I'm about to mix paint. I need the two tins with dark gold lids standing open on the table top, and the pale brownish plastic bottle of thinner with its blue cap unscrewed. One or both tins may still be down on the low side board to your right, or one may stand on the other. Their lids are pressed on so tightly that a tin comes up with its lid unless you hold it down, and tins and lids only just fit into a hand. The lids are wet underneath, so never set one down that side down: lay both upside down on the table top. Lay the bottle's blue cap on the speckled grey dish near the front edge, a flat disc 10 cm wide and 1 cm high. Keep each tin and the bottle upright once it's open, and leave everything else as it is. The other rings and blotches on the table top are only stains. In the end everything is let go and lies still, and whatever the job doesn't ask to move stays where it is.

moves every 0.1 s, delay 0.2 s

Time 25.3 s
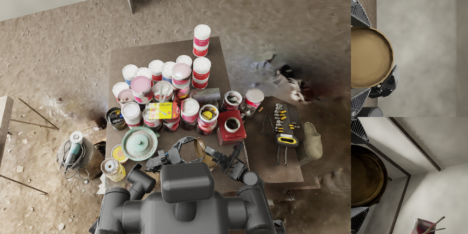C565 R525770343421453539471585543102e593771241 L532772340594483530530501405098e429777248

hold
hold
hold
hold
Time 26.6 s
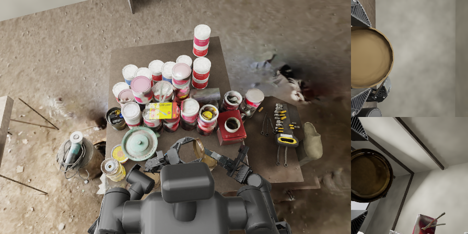C565 R534778338416460536480586547108e598768240 L528773338594484530530500405098e426775246

R504511497506498486500 L482520485497502514490
R504506499505499490500 L486515490498501510490
R503506499504499490500 L495512491499501510490
R504511498506499485500 L498519489497502515490
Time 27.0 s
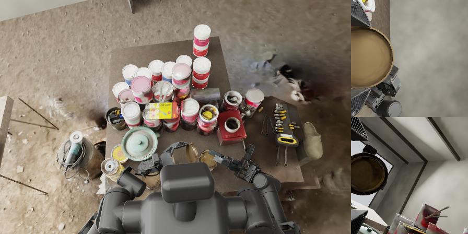C565 R536782337410471533492585552108e604764239 L522779334596497528529501404098e417771243

R506511498507499483500 L498519487497503517490
R505511497507499483500 L499519487498502517490
R505511497507498483500 L501518487498503517490
R505512497507498483500 L501517487497503517490
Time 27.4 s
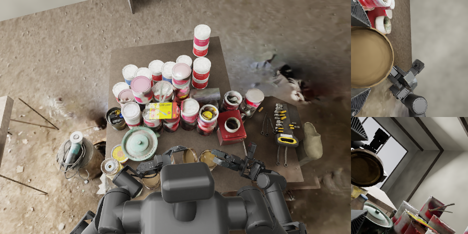C565 R538786336406488530509580559108e608761239 L521787330595518526526503403098e412767244

R505512498507498483500e507492496 L500517489498503517490
R505511498507498483500 L501518488498503517490
R505510498507499483500 L501520489498503516490
R505511497507499483500 L501520489498503516490
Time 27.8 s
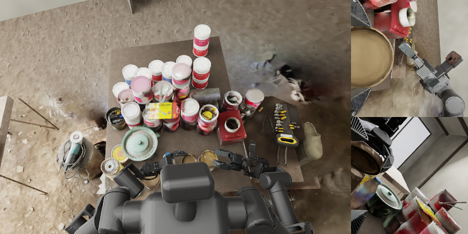C565 R540792336404509528526569567108e612757237 L521796325588543521522504402098e408766248

R505512497507498483500 L499524490497503517490
R505511497507498483500 L501523490498504516490
R504511497507498483500 L500526492498504516490
R504511496506498483500 L499529493497503516490
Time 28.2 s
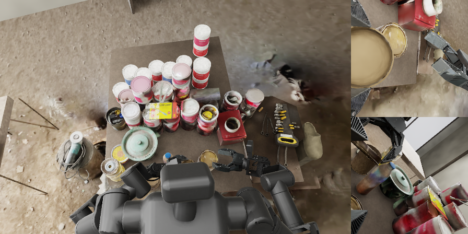C565 R543798335410533529543550575108e616752235 L519809320572568515517503401098e410769260

R504510497506498485500 L497532496498503515490
R503509497506498486500 L497533497498503514490
R502507497504499490500 L497527499498502511490
R501507497503499490500 L498527500499502509490
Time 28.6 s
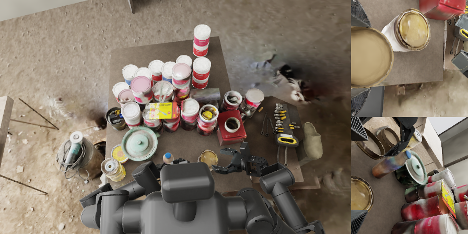C565 R545802335418549531550533580108e619748234 L518820317558581509513502401098e415771270

R503509498504499488500 L495532501499502510490
R501508497504498489500e502497498 L495534501499501510490
R500512497504498490500e501499500 L497533502499501508490e514506502
R499513499504499490500 L497534501499501506490e513507497
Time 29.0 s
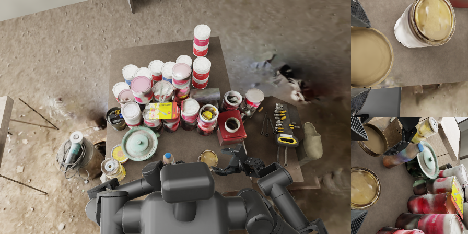C565 R547806335428561534554517583108e621745234 L516834317544589505510501400098e420772277

R498513498503499490500 L498533497499501505490
R497508498502499494500 L499521498500501504490
R494510500502499496500 L501516499
R494514503502499496500 L502516502
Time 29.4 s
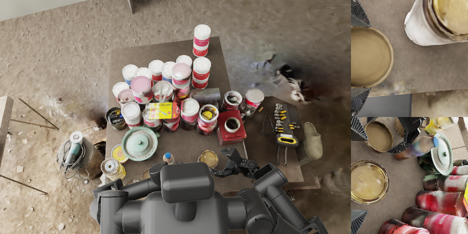C565 R548810335436568536554506584108e621745235 L514845317538592504509500400098e424774277

R494514502 L500517500
R495512503500500498500 L501513500
R496510503501500497500 L501510500
R496507502 L501508501499499501490
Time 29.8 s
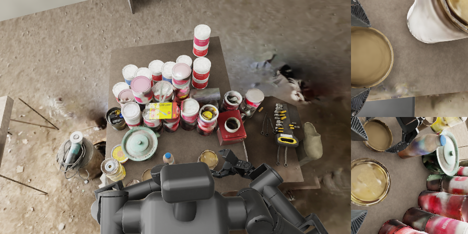C565 R546815336439570537554502584108e621746238 L514852317537593504508501400098e425774276

R497506501 L501506501
R498506501500500499500 L501505501
R498506501 L501505502
R498506501500500499500 L501506501
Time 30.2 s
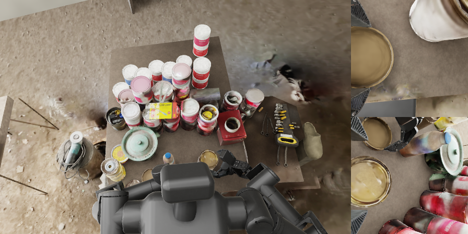C565 R544818337441571538554499584108e621748240 L514855317536593503509500400098e426775276

R498505501 L501505501
R499503501 L501503501
hold
hold
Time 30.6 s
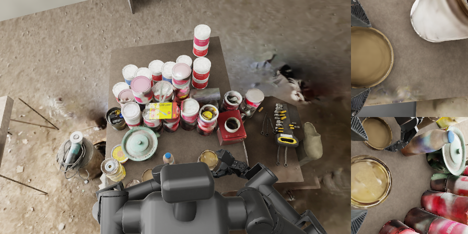C565 R544820337442572538554499584108e621749240 L514857317536593503509500400098e427775276

hold
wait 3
R499501500500500499500 L500501499500500500514
R499501500500501499500 L500501499500500500510
R499500501501502500500 L500500499500500500508
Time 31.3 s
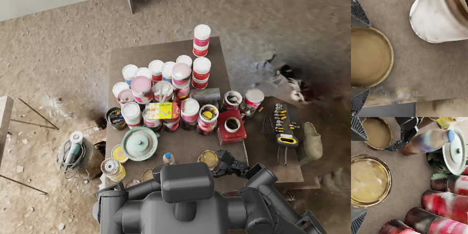C565 R544820337442572538554499584108e620749240 L515857317536593504509500400099e427775276

R499502501500503500500
R500503501500503500500 L501485501
R499502502500503500500 L500471501
R500503502500503500500 L506466506504496493500
